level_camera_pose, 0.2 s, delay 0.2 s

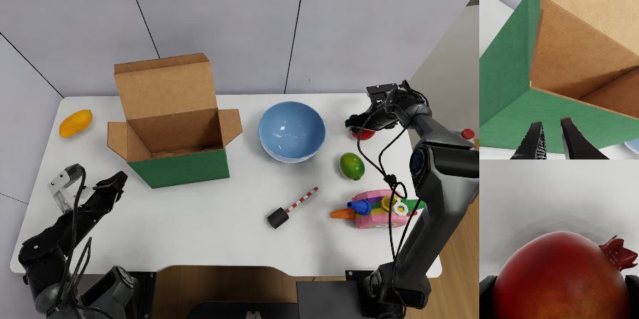R 361 813 468, -3 96 27, 99 0 11, 77. L -300 625 234, 25 48 84, 73 -66 16, 13. Camera 862, -3 91 41, 100 4 0
R590703367497596527599500511077 L425656309525548584573434516013

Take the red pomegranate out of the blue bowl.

R590703367497596527599500511092 L427657308529551581573434515053
